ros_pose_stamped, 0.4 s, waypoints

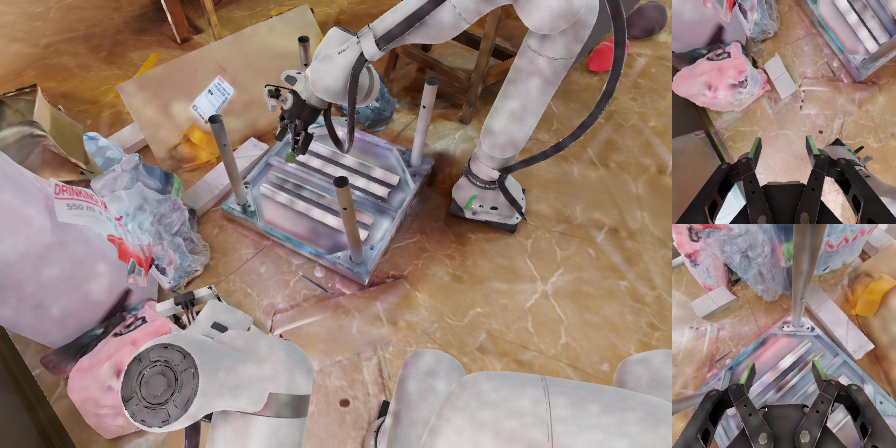R 531 -134 236, 34 48 -81, 72 -69 -10, 86. L 338 419 338, 21 -20 -96, -67 -74 0, 68. Camera 100 490 1024, 22 -50 -84, -92 -40 0
right_pose: {position: {x: 0.5308, y: -0.1338, z: 0.2359}, orientation: {x: -0.880, y: -0.360, z: -0.262, w: 0.163}}
right_gripper: {position: 0.0856}
left_pose: {position: {x: 0.3384, y: 0.4191, z: 0.3383}, orientation: {x: 0.922, y: -0.357, z: 0.137, w: 0.055}}
left_gripper: {position: 0.0685}

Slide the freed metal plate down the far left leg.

right_pose: {position: {x: 0.4902, y: -0.1957, z: 0.2468}, orientation: {x: -0.928, y: -0.258, z: -0.251, w: 0.092}}
left_pose: {position: {x: 0.3383, y: 0.4191, z: 0.3383}, orientation: {x: 0.922, y: -0.357, z: 0.137, w: 0.055}}
left_gripper: {position: 0.0693}
